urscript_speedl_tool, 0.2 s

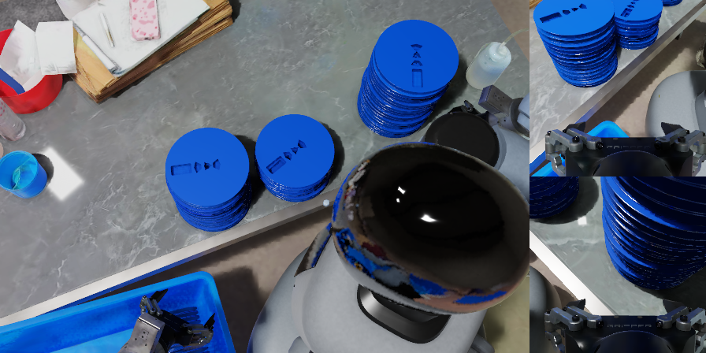R 406 1252 543, -44 87 21, 42 -1 91, 103. L -145 1155 145, 28 79 55, 90 0 -44, 103. Camera 1311, 0 94 33, 100 0 0

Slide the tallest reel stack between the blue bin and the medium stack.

speedl(in_tool([-0.020, 0.070, 0.021, -0.06, -0.01, 0.15]), a=5) # right
rq_move(0) # right
speedl(in_tool([0.000, 0.000, 0.000, 0.00, 0.00, 0.00]), a=5) # left
rq_move(0) # left
